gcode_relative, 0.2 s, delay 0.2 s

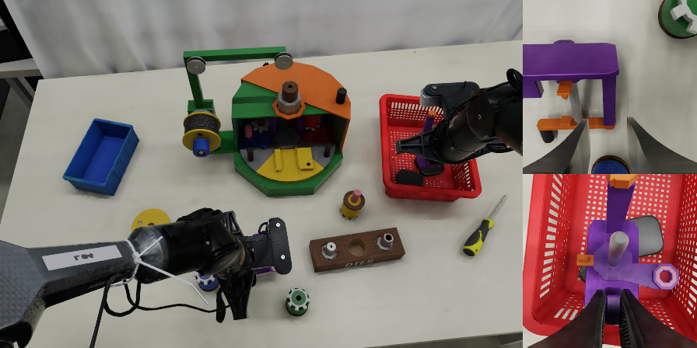R 372 -289 130, 30 -4 -95, -3 -100 4, 9. L 193 49 59, 15 -13 -98, -98 -14 -13, 22. Camera -6 8 716, 51 1 -86, -1 -100 -2

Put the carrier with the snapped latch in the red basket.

T1 G91 G1 X0.1 Y-7.0 Z-32.1 A0.2 B-0.3 C-0.1 S0.0
T2 G91 G1 X0.0 Y0.0 Z0.0 A0.0 B0.0 C0.0 S22.1
